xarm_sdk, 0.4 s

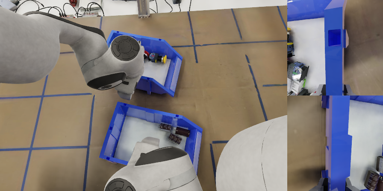R 138 -14 119, 21 -18 -96, 94 -23 25, 6. L 480 39 118, 27 2 -96, -92 31 -25, 7. Camera 112 -24 752, 41 4 -91, -3 -100 -5
right.set_servo_cartesian([138.0, -14.0, 118.7, 165.5, 6.9, 74.2])
right.set_gripper_position(69)
left.set_servo_cartesian([479.9, 38.6, 118.4, -165.6, 5.7, -107.0])
left.set_gripper_position(78)

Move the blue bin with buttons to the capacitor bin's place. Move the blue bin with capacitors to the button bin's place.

right.set_servo_cartesian([138.6, -13.3, 153.9, 165.3, 6.8, 74.4])
right.set_gripper_position(0)
left.set_servo_cartesian([480.3, 38.7, 151.7, -165.9, 5.5, -107.1])
left.set_gripper_position(0)
